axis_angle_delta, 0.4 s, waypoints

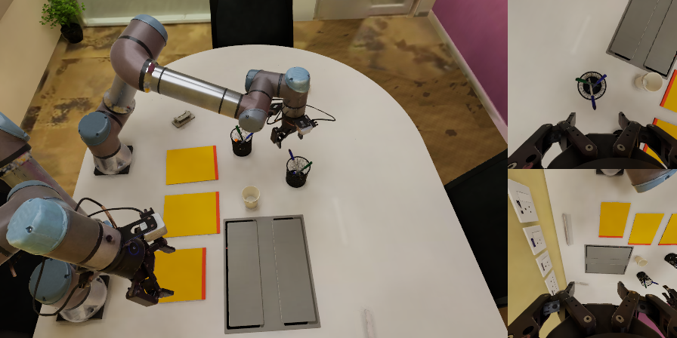R 381 -341 433, 49 0 -87, -3 100 -2, 88. L 723 199 181, 1 1 -100, -91 -41 -1, 88. Camera 547 -559 1142, 3 56 -83, 100 -6 0

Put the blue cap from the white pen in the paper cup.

left position: 0.9 -0.6 -5.5; rotation: 0.00 0.02 1.00 14.6
